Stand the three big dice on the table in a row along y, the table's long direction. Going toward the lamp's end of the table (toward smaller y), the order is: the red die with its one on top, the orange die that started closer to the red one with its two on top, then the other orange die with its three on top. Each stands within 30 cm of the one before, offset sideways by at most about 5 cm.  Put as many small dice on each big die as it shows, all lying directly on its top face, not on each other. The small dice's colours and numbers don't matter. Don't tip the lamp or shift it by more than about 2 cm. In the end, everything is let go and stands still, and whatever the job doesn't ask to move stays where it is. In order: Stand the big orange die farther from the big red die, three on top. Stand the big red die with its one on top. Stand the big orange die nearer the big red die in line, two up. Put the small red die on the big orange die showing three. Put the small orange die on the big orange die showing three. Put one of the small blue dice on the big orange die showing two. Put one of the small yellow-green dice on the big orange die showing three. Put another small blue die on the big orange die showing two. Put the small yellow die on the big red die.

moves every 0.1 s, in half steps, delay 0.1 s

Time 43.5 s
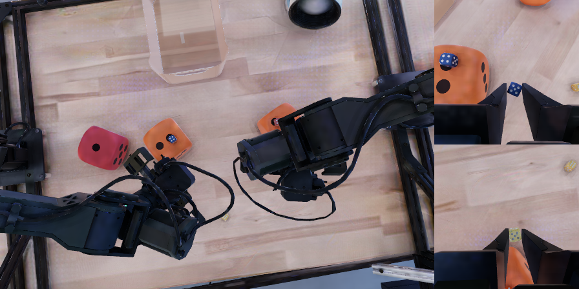C586 R533655248499597474400500504015 L482656244537587532565500424016

R527462620500536500490 L431458585502512499490
R523486599500530500490 L442482568503510501490
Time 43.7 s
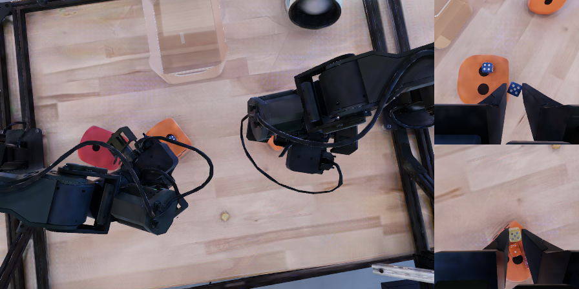C586 R536649260496597474401500516015 L476649252539587531562500422016

R516500573500522500490 L457496551500506500490
R508504535500510500490 L477504524
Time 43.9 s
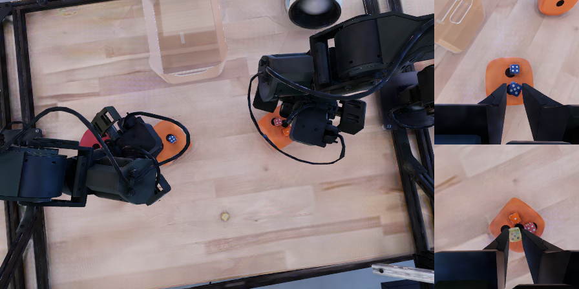C586 R538647272493597475404500529015 L468646261540587530558501419016

R503502512 L494500509
hold
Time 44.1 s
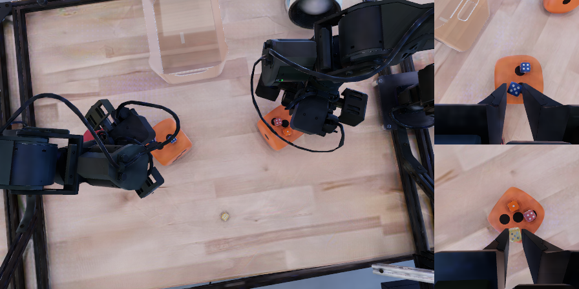C586 R539647275492597475405500532015 L467647263540587528558500418016

hold
hold
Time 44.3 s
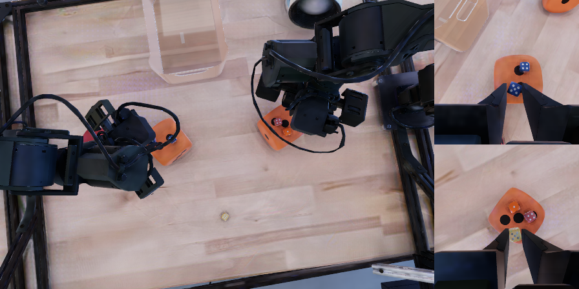C586 R539647275492597475405500532015 L467646263540587528557500418016

R499518498 L503516501
R499534498 L506532501
R501534497 L506534501
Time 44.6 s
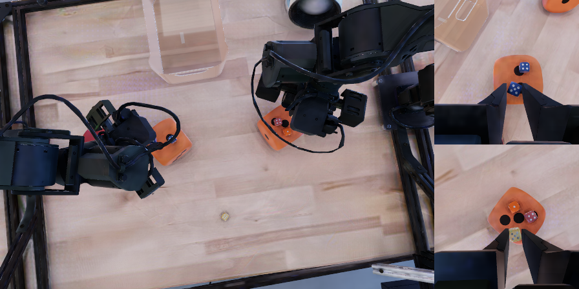C586 R539649275491597475405500532015 L467648263540587528557500418016

R501524497 L503526501
R499516498 L503516501
